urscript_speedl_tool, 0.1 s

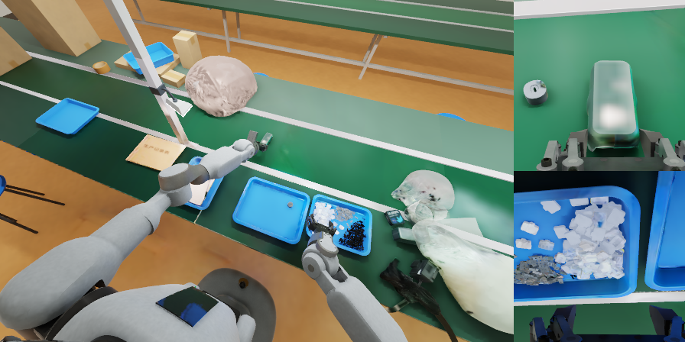R 259 790 237, 30 71 64, -90 0 43, 69. L 25 904 731, 34 67 66, 89 0 -46, 50. Camera 922, -1 86 51, 100 2 0

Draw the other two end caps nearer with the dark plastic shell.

speedl(in_tool([0.000, 0.000, 0.000, 0.00, 0.00, 0.00]), a=5) # right
rq_move(80) # right
speedl(in_tool([-0.076, 0.027, -0.108, -0.02, -0.08, -0.03]), a=5) # left
rq_move(193) # left
